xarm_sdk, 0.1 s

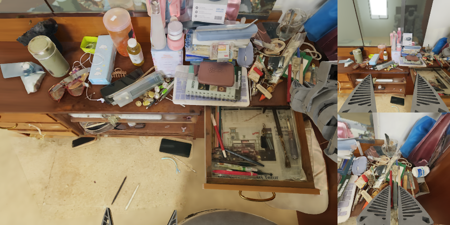R 710 -158 144, 69 -21 -69, -17 -98 12, 18. L 338 266 269, 93 2 -37, 2 -100 1, 119. Camera 370 192 717, 38 7 -92, 5 -100 -5
right.set_servo_cartesian([710.1, -157.5, 144.4, 170.4, -45.3, -3.2])
right.set_gripper_position(128)
left.set_servo_cartesian([338.5, 266.2, 269.1, 178.5, -68.4, 2.7])
left.set_gripper_position(845)

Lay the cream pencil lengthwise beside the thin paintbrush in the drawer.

right.set_servo_cartesian([746.0, -186.0, 155.8, 168.6, -46.5, -3.1])
right.set_gripper_position(137)
left.set_gripper_position(844)
